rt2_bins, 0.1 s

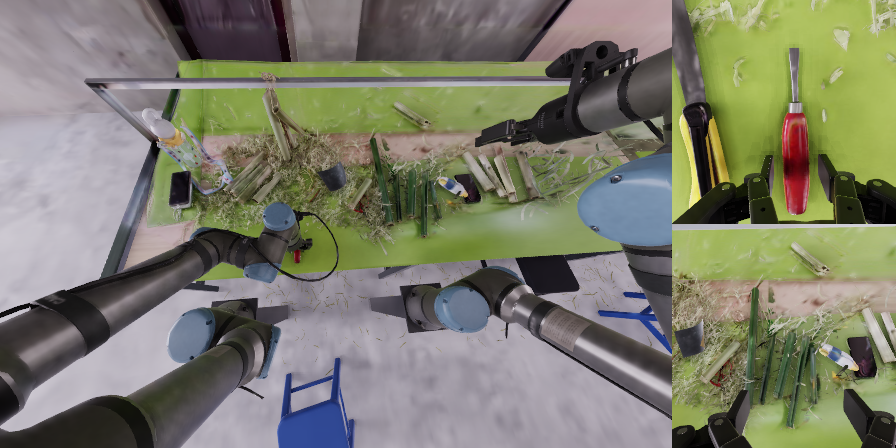R 373 -410 430, 50 -1 -87, 0 -100 1, 88. L 248 125 22, 0 -1 -100, 1 -100 1, 45. Camera 48 15 760, 38 -7 -92, -8 -100 4

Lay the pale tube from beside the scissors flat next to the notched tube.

0 128 128 128 128 128 128 0 129 127 139 128 128 127 121
